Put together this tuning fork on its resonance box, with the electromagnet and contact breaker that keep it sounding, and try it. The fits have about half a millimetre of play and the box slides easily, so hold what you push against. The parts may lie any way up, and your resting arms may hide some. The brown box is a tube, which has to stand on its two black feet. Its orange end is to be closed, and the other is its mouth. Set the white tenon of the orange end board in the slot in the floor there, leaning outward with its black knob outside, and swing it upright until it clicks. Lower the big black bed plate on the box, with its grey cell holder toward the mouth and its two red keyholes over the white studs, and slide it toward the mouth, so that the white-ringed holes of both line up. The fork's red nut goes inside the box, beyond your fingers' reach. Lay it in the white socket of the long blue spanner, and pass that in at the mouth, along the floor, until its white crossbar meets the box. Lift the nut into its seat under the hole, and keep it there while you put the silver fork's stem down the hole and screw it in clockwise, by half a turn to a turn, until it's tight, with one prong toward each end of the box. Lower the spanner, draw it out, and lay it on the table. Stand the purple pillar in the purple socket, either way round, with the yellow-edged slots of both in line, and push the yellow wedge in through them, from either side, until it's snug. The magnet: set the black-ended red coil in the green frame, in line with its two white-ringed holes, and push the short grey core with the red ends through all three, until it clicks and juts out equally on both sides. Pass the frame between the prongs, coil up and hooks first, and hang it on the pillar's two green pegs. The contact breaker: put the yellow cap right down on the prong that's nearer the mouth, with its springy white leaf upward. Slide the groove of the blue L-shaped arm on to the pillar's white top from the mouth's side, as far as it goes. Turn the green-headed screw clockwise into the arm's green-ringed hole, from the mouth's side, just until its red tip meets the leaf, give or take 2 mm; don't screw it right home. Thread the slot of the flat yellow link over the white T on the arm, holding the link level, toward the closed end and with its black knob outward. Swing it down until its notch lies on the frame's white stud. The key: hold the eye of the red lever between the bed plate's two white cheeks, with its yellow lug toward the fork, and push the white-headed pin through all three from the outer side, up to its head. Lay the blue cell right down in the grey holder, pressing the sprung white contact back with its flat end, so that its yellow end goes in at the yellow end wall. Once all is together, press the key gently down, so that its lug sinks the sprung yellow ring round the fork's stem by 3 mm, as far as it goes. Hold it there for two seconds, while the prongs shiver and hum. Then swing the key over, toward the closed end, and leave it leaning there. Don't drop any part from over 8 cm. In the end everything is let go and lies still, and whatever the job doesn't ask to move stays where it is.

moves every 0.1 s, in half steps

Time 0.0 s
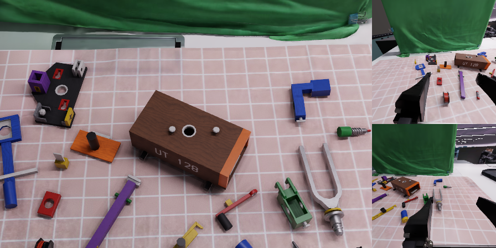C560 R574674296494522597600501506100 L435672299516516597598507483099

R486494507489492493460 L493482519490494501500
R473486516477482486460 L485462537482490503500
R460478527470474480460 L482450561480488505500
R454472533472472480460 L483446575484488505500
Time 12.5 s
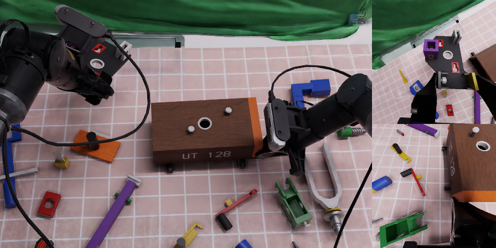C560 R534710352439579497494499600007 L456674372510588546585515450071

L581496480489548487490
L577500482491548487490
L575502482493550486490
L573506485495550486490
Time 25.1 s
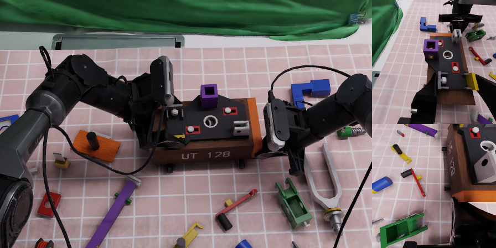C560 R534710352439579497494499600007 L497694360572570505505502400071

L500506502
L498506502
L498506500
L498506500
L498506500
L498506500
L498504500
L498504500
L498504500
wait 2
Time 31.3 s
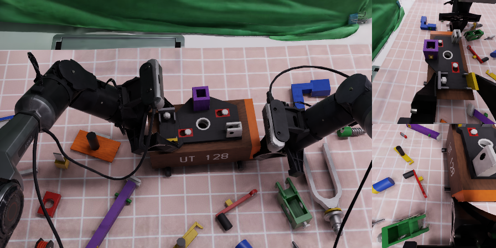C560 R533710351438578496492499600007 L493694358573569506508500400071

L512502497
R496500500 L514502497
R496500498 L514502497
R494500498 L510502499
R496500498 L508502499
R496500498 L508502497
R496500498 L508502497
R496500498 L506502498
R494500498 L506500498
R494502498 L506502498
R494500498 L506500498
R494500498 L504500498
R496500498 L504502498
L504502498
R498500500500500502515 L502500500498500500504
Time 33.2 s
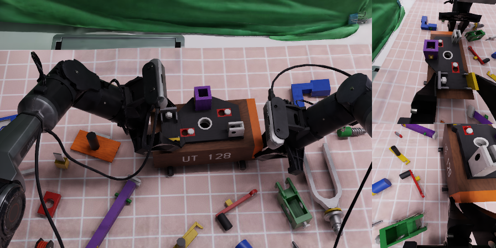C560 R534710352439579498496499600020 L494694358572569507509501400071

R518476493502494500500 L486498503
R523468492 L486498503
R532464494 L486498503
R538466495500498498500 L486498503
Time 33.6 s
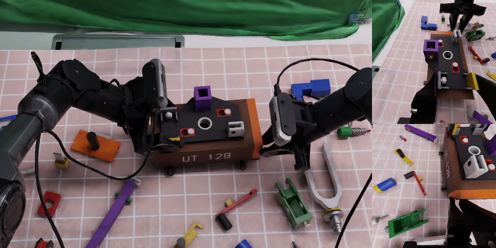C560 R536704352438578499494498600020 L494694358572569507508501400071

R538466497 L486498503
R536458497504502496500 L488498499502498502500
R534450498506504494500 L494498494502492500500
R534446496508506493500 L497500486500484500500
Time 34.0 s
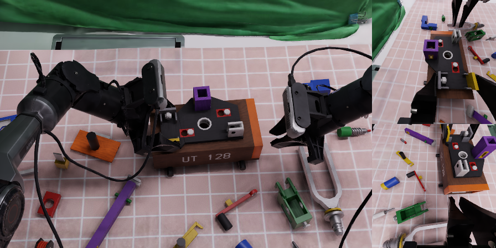C560 R540696353439579504497493600020 L494694358572569508510501401071

R531450492506508494500 L497500484500478500500
R525470490502504496500 L497500490500480500500
R517492489 L499500488500476500500
R513508487494500496500 L501500486500470500500
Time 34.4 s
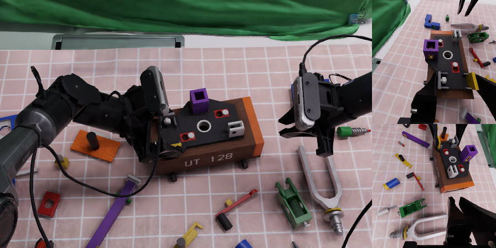C560 R542689354440579509501489599020 L494694355570570516521501402071

R511512487494498496500 L501502482500464500500
R511512487494498496500 L503500484502462500500
R509512487494498498500 L499500492502472500500
R507508489 L498500494500474500500
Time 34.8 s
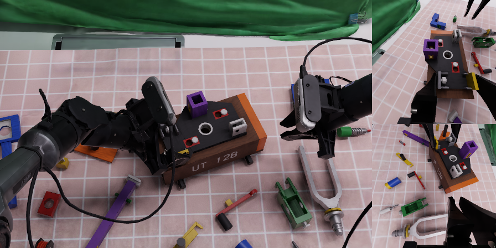C560 R543690353441580508501490600020 L496694351567570527536501407071

R506506494 L497500492500474500500
R502502496 L497500492500474500500
L497500490500474500500
L497500492500474500500
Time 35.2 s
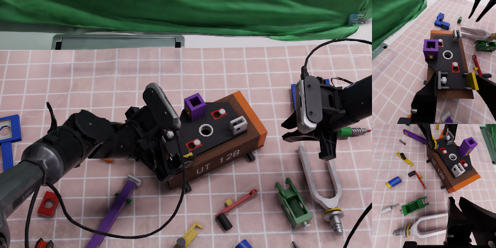C560 R544691353441580508501491600020 L497694349563570534547501412071

L497500492500476500500
L496500494502478500500
L494500498502484500500
L490500503502490500500
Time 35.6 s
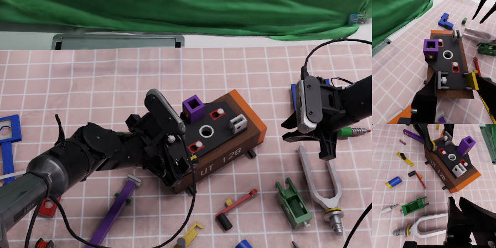C560 R544691353441580508501491600020 L498694348560570539554501416071

L490500505500494500500
L490500505
L490500505
L492500503
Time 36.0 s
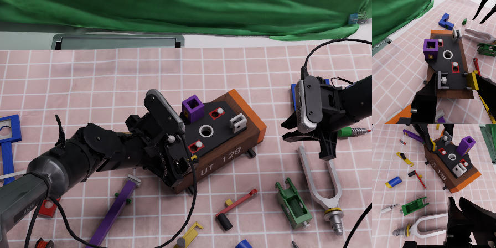C560 R544691353441580508501491600020 L498694348560570540555500417071

L494500502
L494500502
L496500502
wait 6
R500500498498498500530 L498500502502500500514
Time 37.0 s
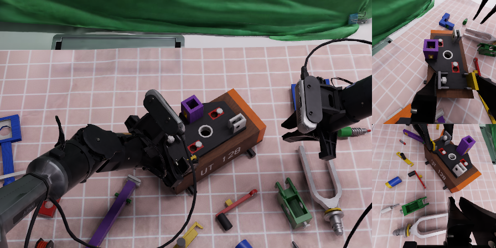C560 R544691353441580508501491600027 L497694348559570540556500417073

R500500498498498500530 L498500502502500500514
R500500498498498500517 L500498502502500500509
L508494499
L510494497
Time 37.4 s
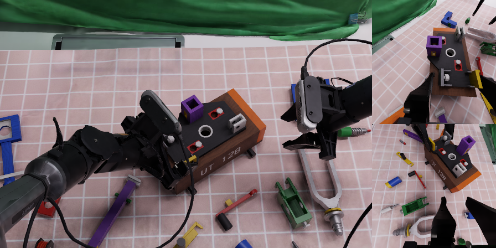C560 R544691353441580508501491600050 L496695348558570541557500418084

L508494499
L506494500
L504496500
L504496500
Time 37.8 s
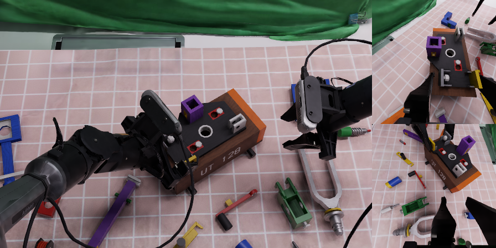C560 R544691353441580508501491600050 L496695348558570541557501418084

R477504482496512494500 L495486492
R451508467491526491500 L487476487498502500500
R437508460495538488500 L476466480
R436504475507546485500 L468466472
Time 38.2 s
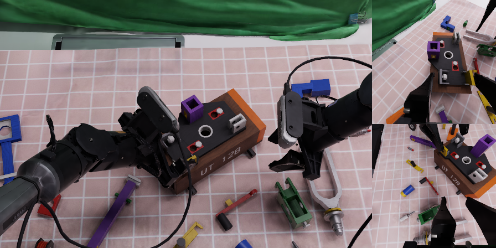C560 R536692341445583502508503600050 L495690347559569542557502418084

R460502501515540489500 L472478474
R468500502519542491500 L452484479497494508500
R469500494520544493500 L433486485499488514500
R474500496520540495500 L433490489499486516500
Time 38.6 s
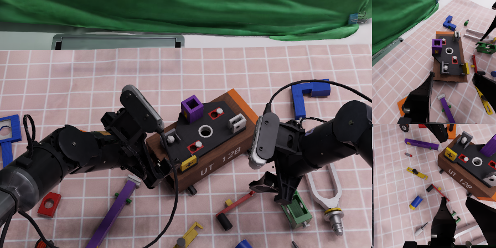C560 R528693332451586510525503597050 L487685345554571544559505420084

R475500494522540496500 L425502495501484520500
R479502489524542498500 L418512500504480522500
R483500493524540500500 L420516502504480522500
R487502487524542504500 L415518512512476523500
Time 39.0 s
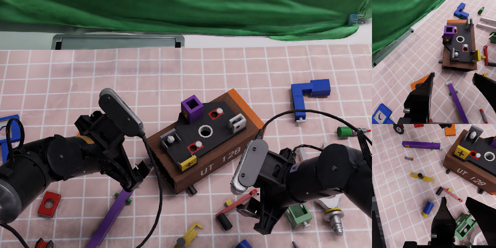C560 R524695323455587519540501592050 L476686344542576550565513425084

R491504481525544506500 L411518521518476523500
R495502492525540506500 L425514520517480519500
R501504490527540508500 L436510525523484516500
R507506483529542512500 L440508526529486514500
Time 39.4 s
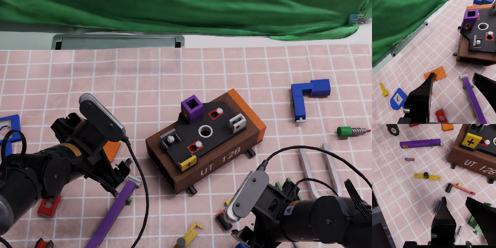C560 R524699312458586528555500583050 L464689347528574561570528434084

R507500491527536512500 L452506524525488510500
R515500491527536516500 L468502524526496504500
R521502486529538518500 L482498525528500500500
R522500492529534516500 L489498521524502498500
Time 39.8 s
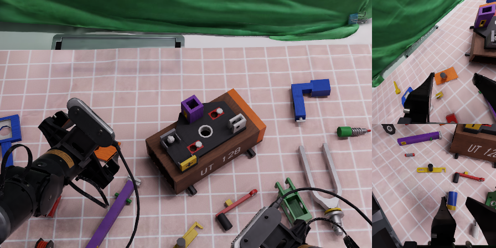C560 R526704302459583537567499575050 L459689351524565572571539441084

R527498492528536522500 L503504518519508491500
R533496488530536528500 L517508515519516485500
R524490496530528526500 L521510509513516485500
R507476516528516520500 L534512502509522479500
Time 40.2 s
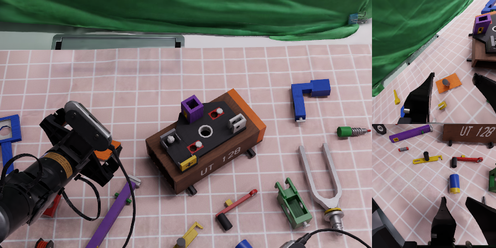C560 R533709294461579546577501563050 L461689354533555577569541441084

R495466534525510516500 L542514499504524472500
R489464539523508512500 L549522490494528466500
R491466535523506510500 L551528484487532465500
R491468535523504510500 L543534479479532465500
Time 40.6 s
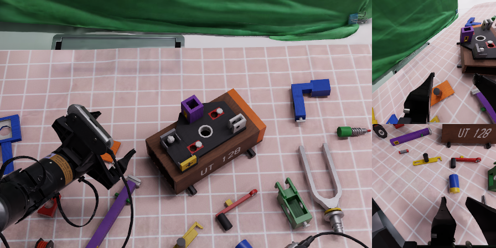C560 R532708295460578548578502562050 L468692353552550570566529430084

R493468537523506510500 L535530479476528468500
R492470533519506509500 L525520484480520475500
R494476527517504507500 L517518485483514483500
R495482520512502505500 L511518485487510487500
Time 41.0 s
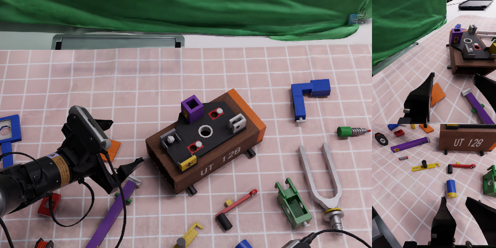C560 R532706297458574553579500561050 L472696351565549559561513422084

R497486514508502503500 L509518487487510491500
R499492508 L507518487487508491500
R500496504 L507518487487508491500
L507518487489508491500
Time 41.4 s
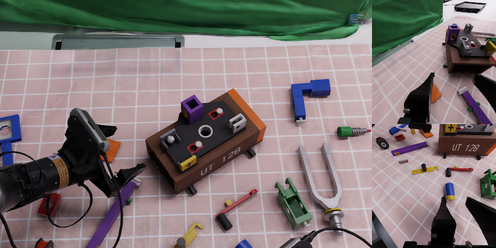C560 R531705298458572555579499561050 L473698349569549553558506419084

L507516487489508493500
L505510492494506494500
L502506494496504496500
L502504498
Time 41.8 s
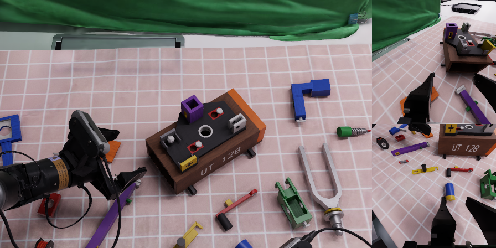C560 R531705299458572555579499561050 L473699348571549550556503417084

L500504498
hold
L500504498
L500502498
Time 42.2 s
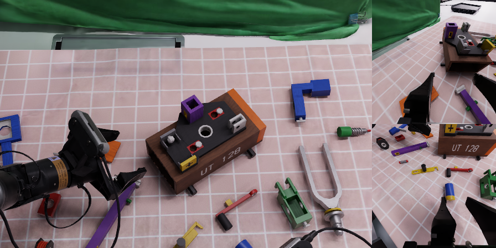C560 R531705299458572555579499561050 L473700348572549549556502417084

hold
hold
hold
hold
R494510506 L509506507500500500494
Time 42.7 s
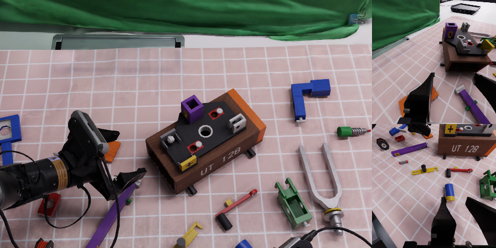C560 R531704299458572556579499561050 L473700348572549549556501417083

R487518513500502502500 L519512513500500500494
R483524519 L525514518500500500489
R480524524 L528516520500498500489
R485516517 L517512515500498502489
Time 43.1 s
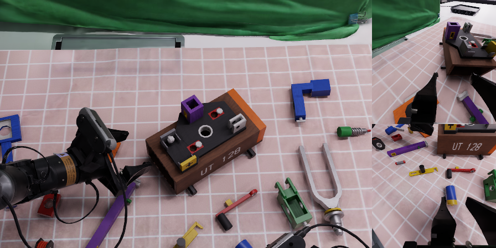C560 R529708302458572556580500560050 L477702351573548549556500417069

R487514513 L513512511500498504489
R489514513 L513512511500498504489
R489516513 L513514513502498502489
R489516513 L513514513502498502489
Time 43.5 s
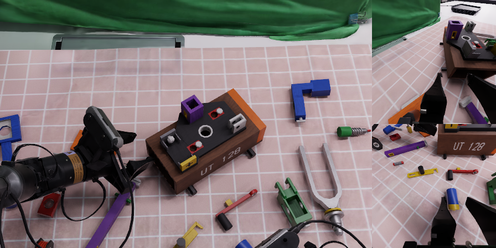C560 R528710304458572556580500560050 L479704352573548549556500417053

R489514509 L511512511500498502489
R489514509 L513508509500500504489
R491514509 L513510509500500504489
R491514509 L511510509500498504491
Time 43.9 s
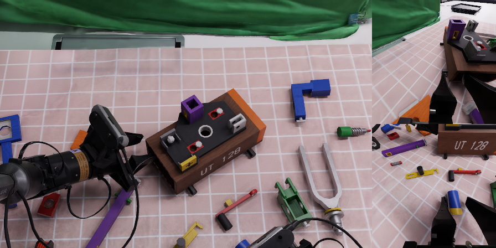C560 R527712305458572556580500560050 L481705354573548549555501417037

R492510507 L506510506
R494506502 L502506504
R496504500 L500504502
R498504500 L500504502
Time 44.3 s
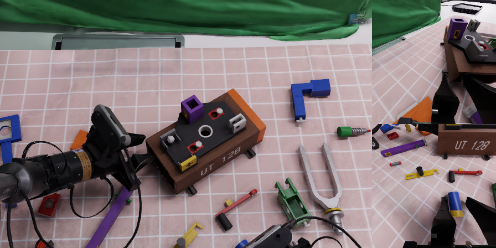C560 R526712306458571556580500560050 L481705354572548549556500417034

R498506500 L500504502
R498506500
R498504498
hold
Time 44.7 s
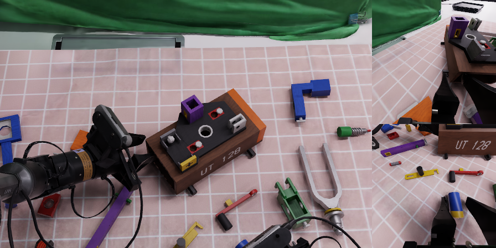C560 R526712306458571556580500560050 L481706354572549549556501417034

hold
hold
hold
R500502498502500500460 L500500500500500500467
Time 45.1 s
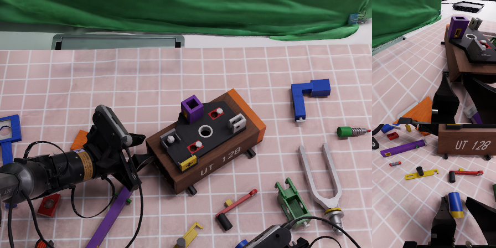C560 R526712306458571557580500560043 L481706354571550549556501417027

R500500498502500500460 L500500500500500500467
R502500498500500500465 L500500500500500500482
R504502498498500500478 L500500500500500500494
R504504498498502500478 L500500500500500500494
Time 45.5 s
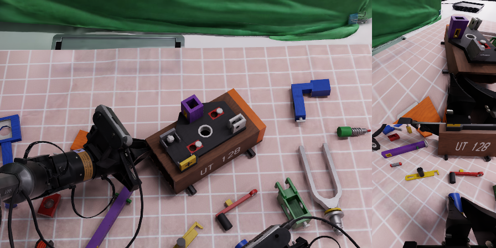C560 R525712306457570557580500560023 L482706354571550549556501417007

R504502496500500498478 L500500500500500500494
R504502498
hold
hold
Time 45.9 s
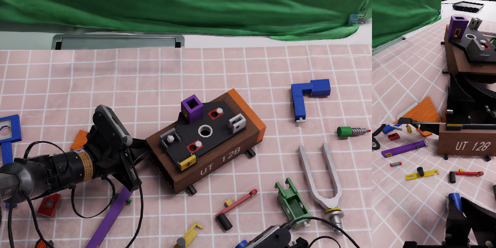C560 R525712306458570557580500560023 L482706354571550549556501417007

hold
R502488498
R500474498
R490454503498498502490
R478438508
